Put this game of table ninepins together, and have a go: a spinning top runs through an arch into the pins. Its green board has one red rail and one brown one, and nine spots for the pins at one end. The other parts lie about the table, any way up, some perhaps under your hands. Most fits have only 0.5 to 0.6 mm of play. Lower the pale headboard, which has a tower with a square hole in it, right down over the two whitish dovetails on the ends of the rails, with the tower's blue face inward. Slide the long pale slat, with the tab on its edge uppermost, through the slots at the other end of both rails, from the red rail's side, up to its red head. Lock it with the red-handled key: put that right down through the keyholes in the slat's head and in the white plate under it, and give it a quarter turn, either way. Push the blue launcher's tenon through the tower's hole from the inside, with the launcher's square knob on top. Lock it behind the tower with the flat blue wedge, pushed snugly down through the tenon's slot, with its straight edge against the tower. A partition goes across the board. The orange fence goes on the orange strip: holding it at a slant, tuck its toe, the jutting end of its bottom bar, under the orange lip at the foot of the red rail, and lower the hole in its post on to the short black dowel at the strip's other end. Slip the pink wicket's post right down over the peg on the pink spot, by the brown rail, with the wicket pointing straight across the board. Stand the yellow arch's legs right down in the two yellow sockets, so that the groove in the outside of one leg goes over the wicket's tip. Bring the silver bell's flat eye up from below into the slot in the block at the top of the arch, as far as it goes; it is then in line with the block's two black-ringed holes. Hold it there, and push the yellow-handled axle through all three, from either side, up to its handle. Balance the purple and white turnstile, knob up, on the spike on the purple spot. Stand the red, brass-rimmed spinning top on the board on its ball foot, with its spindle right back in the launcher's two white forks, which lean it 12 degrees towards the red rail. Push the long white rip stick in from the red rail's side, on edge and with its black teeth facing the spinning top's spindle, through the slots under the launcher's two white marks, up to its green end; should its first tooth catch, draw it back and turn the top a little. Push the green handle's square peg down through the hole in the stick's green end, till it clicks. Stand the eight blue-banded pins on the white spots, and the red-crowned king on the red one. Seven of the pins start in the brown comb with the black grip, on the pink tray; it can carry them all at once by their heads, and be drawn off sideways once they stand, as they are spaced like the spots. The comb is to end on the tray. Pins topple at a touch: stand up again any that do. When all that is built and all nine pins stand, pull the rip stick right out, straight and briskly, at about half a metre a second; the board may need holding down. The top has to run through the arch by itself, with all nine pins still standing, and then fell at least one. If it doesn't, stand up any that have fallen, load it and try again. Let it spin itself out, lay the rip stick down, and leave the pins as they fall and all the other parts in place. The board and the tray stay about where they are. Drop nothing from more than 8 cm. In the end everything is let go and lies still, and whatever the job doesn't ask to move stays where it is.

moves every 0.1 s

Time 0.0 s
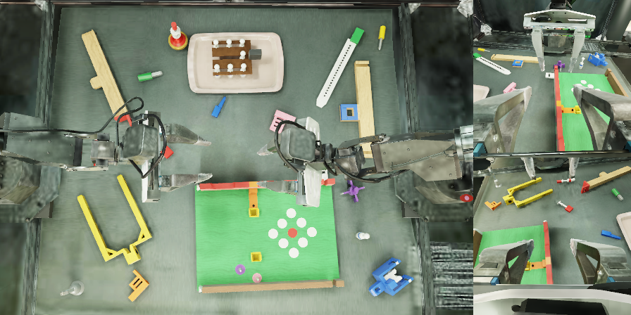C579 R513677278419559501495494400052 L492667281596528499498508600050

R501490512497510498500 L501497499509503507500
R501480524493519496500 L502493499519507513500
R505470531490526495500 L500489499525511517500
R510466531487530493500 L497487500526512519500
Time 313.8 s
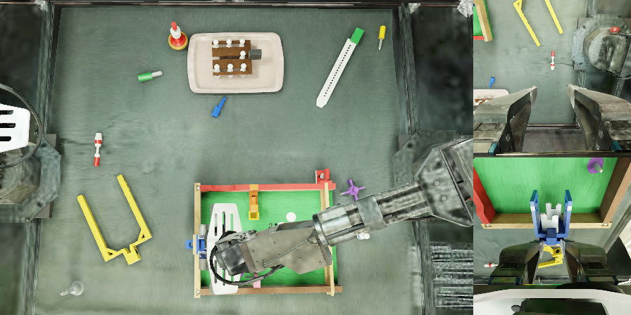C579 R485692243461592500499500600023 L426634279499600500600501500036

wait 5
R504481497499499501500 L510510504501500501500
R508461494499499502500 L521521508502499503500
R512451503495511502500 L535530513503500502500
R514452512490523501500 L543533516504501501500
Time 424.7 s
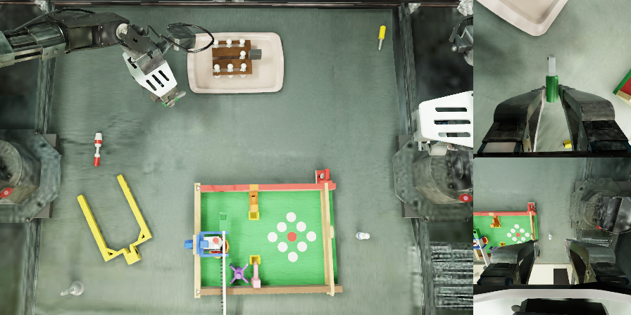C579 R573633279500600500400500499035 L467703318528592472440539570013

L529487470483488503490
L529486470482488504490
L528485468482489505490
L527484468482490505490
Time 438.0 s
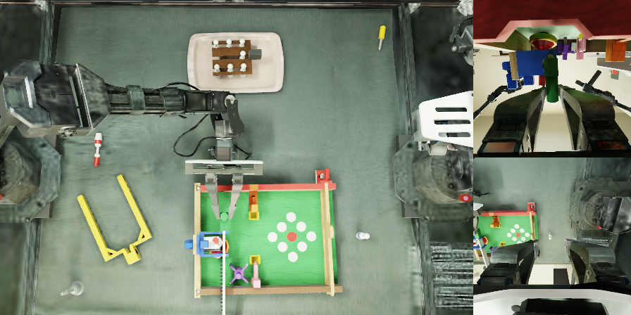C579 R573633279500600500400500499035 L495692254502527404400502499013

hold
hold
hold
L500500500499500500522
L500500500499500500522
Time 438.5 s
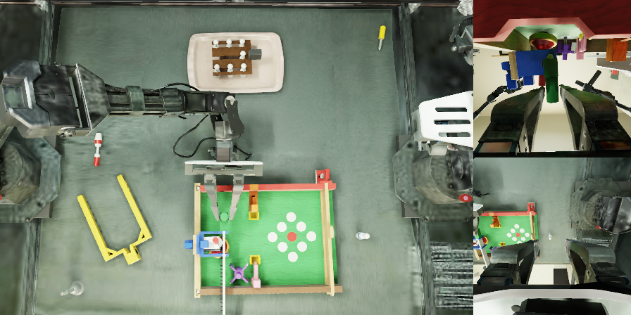C579 R573633279500600500400500499035 L495692253502527404400502499024

L499500500500500500518
L500500503
L501500505
L501499505
L501499504
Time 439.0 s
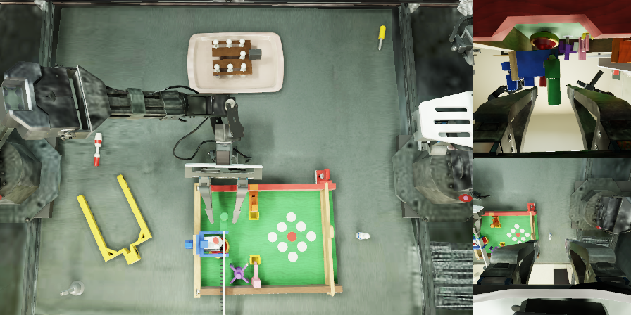C579 R573633279500600500400500499035 L495692252501527404400502500034

L501499504
L501500503
hold
hold
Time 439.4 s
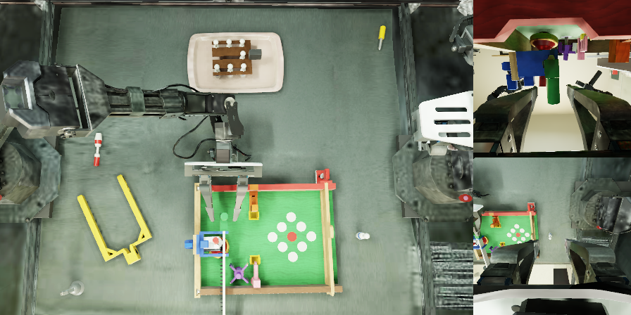C579 R573633279500600500400500499035 L495692253502527404400502499034

hold
L501488512
L503476523500499499500
L494465510504505495512
L484461491508511491512
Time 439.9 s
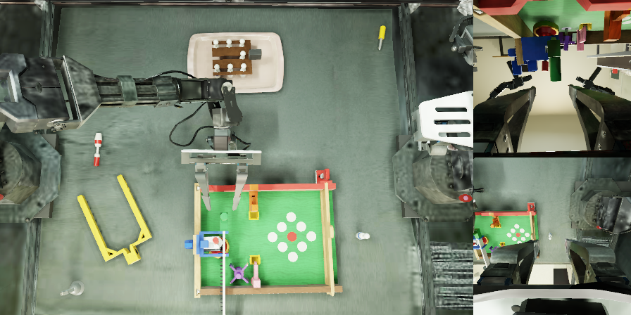C579 R573633279500600500400500499035 L493685258501530405400505501042

L473472470514519485507
L466488459517524481500
L463504459518526478500
L464511465518527477500
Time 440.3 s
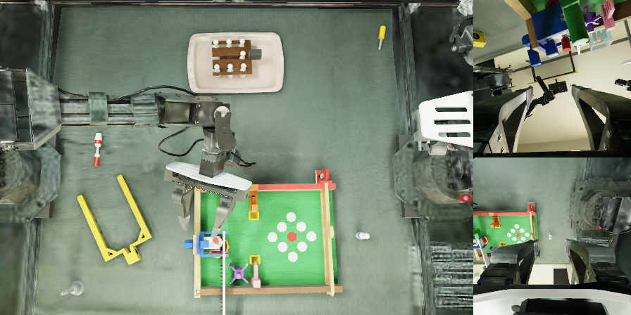C579 R573633279500600500400500499035 L483680246485551415408525530046

L465515471516528477500
L466518475515529478500
L467519480514530478500
L468520483513530478500
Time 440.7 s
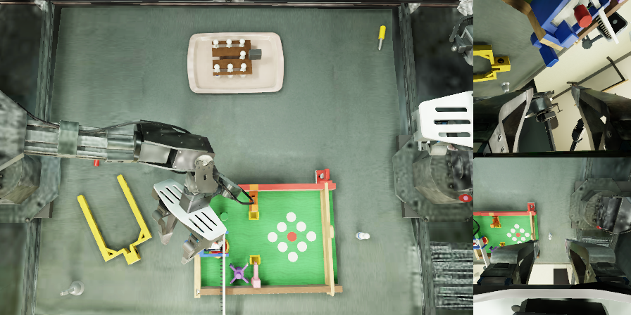C579 R573633279500600500400500499035 L472686239476571433434538565046

L470519487511531479500
L472519489511532480500
L474518492510533480500
L476518492509534480500
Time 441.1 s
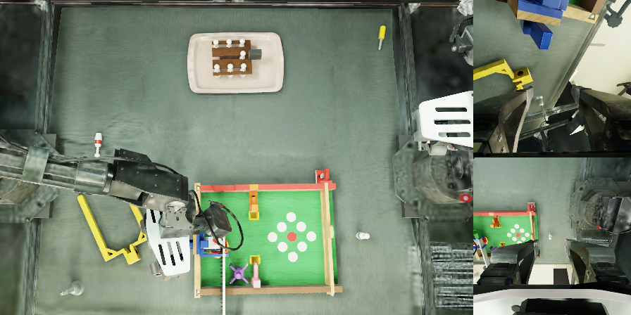C579 R573633279500600500400500499035 L463691236474585454474540588046

L478517495509534481500
L480516496508534481500
L482516497508535482500
L484515498508536483500
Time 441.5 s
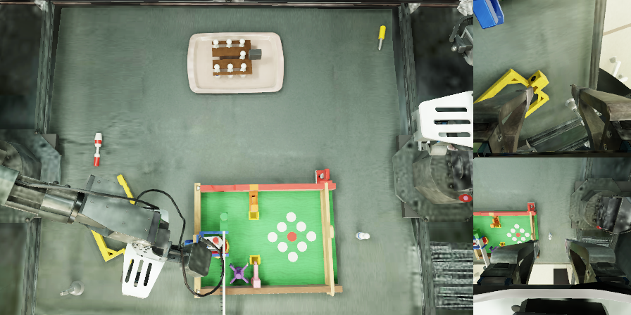C579 R573633279500600500400500499035 L456696234480594472521532592046

L486514498507536484500
L486514498507536485500
L488514497507537485500
L489514497507537485500
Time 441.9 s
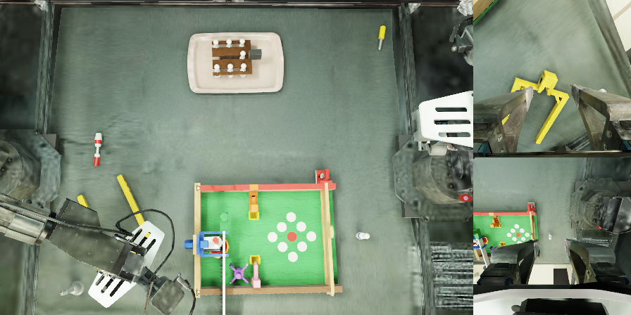C579 R573633279500600500400500499035 L452699234490599487564516575046

L492515495506537486500
L495517494506537486500
L498513495504524491500
L499508496502511496500
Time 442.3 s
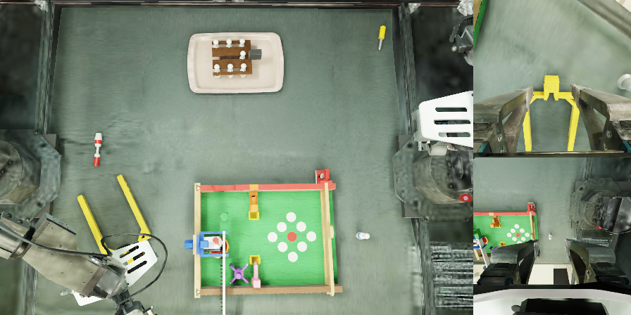C579 R573633279500600500400500499035 L451702232501600494587502549046

L500505498501504499500
L500505499
L500505498
L500505498
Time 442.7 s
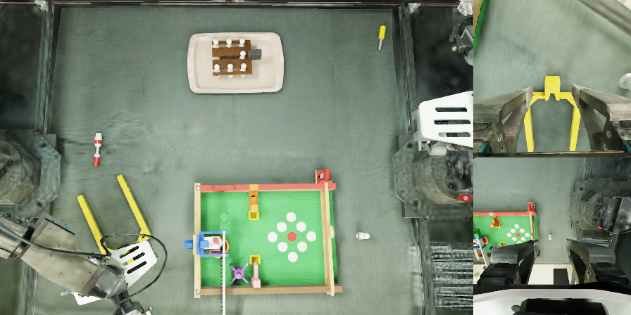C579 R573633279500600500400500499035 L451702232502600495588501548046

L499505499
L499503499
L499503499
hold
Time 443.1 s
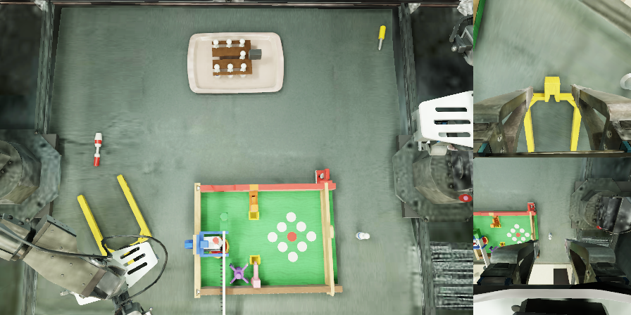C579 R573633279500600500400500499035 L451703232501600495588501547046

hold
hold
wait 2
L497500508500499500500
L495500516
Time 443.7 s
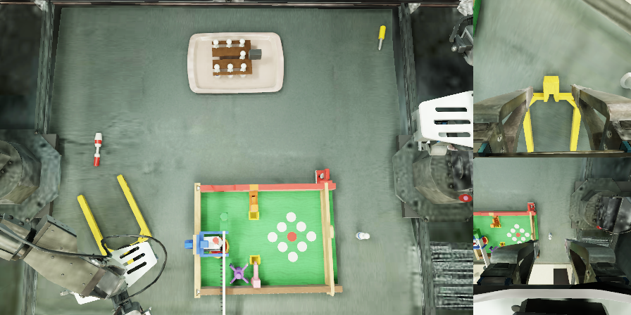C579 R573633279500600500400500499035 L450704233501600496589502546046

L494506515
L496512512501499501500
L497511507
L500508504500499500500
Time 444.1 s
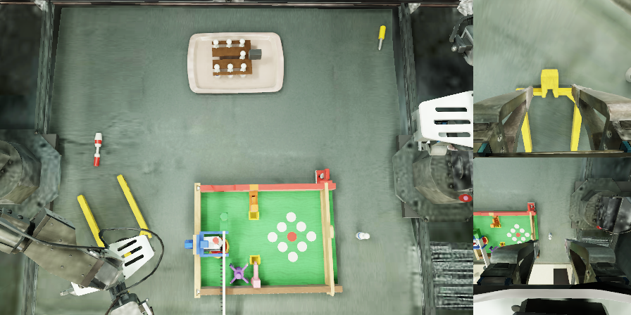C579 R573633279500600500400500499035 L448707235500600496589502546046

L502505502499499499500
L502503503
L501502503
L501502503
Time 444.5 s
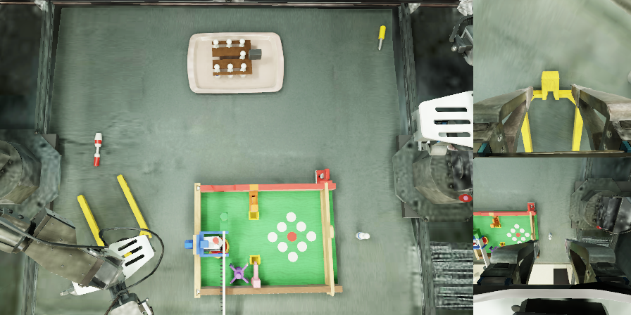C579 R573633279500600500400500499035 L448708235501600495589501546046

L501501503
L501501504
L501501503
hold
hold
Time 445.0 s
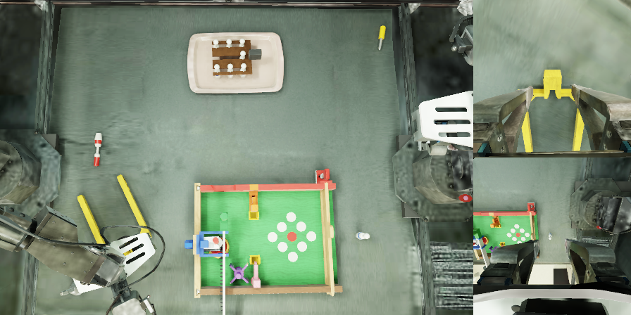C579 R573633279500600500400500499035 L448708236501600496588501547046

L500505500
L499509500
L499507500
L500507499
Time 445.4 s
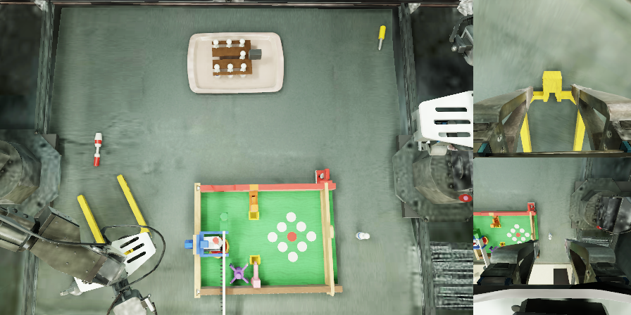C579 R573633279500600500400500499035 L448710236501600496588501547046

L500507499
L500508499
L500508499
L500508499
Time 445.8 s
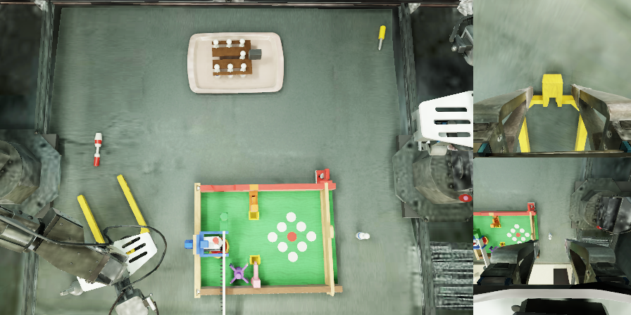C579 R573633279500600500400500499035 L448713236501600496588501547046

L500507499
L500504500
hold
hold
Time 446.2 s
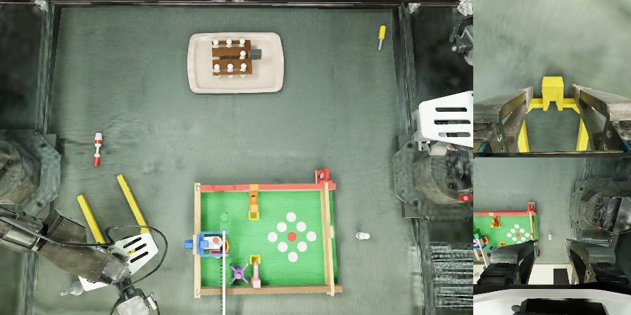C579 R573633279500600500400500499035 L449714236501600496588501547046

hold
L500500500500500500460
L499500499500500500460
L500500500500500500468
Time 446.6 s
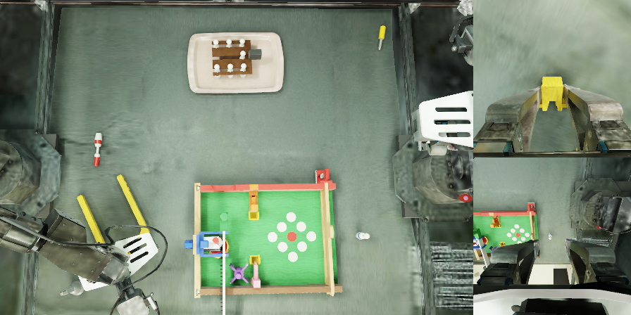C579 R573633279500600500400500499035 L449714236501600496588501547023

L500500499500500499478
L500500500500500500478
L500500499500500500478
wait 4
L504481496498500498490
L509462494497500496490
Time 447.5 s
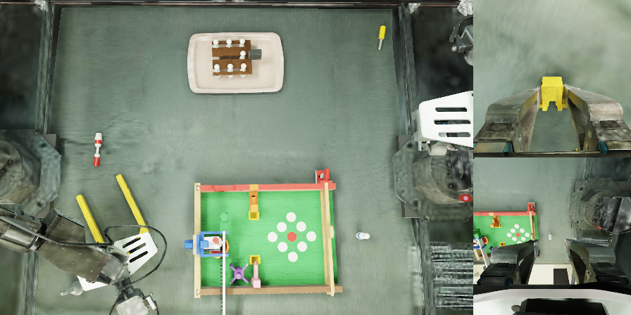C579 R573633279500600500400500499035 L448712236501600495588501547023

L511444491495499495490
L512435488494499495490
L513434483490500493490
L514433479487500492490
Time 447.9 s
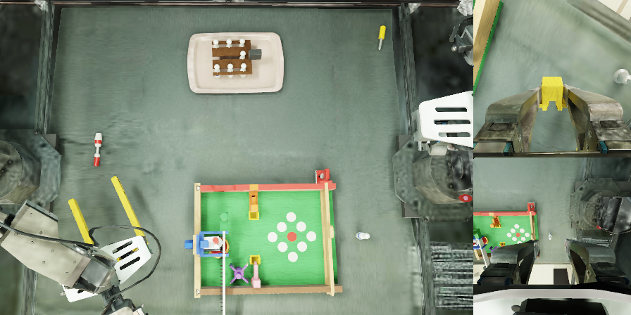C579 R573633279500600500400500499035 L451692232507599488588500547023

L517436475483500490490
L520437472481500488490
L522441471480500486490
L524443471480499485490
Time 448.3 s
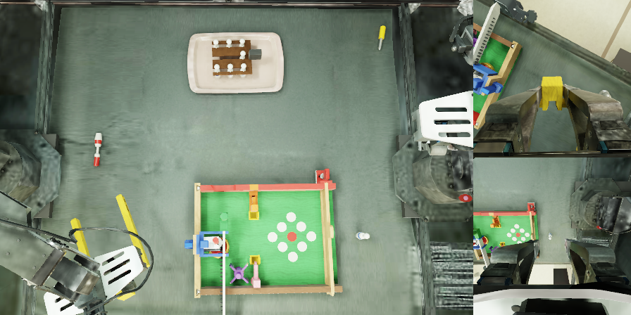C579 R573633279500600500400500499035 L456673223519593468588498547023

L526446473480499485490
L527447475480498485490
L528448477480497484490
L529447478481496484490
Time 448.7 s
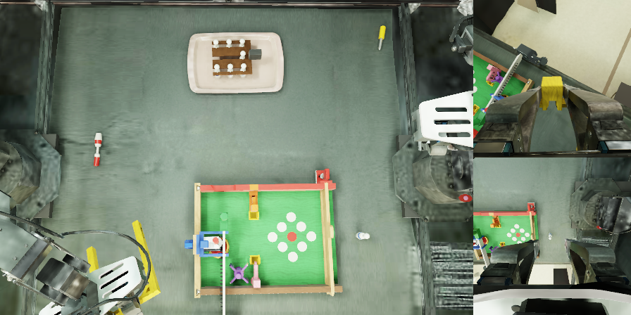C579 R573633279500600500400500499035 L464658214534579449587494549023

L531448482481494484490
L532448485481493484490
L534454489482492484490
L537459491484491485490
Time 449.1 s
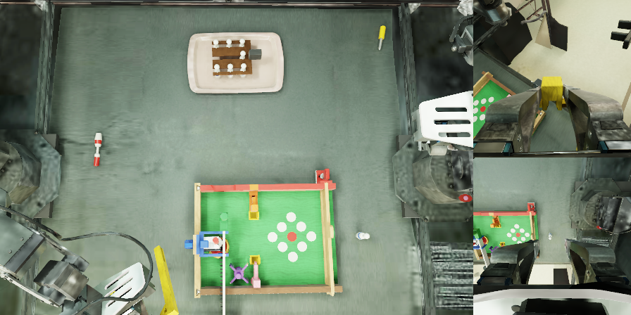C579 R573633279500600500400500499035 L474645209551561439581490557023

L538459496484489485490
L538459500484488486490
L538459506485487485490
L539462510486485486490
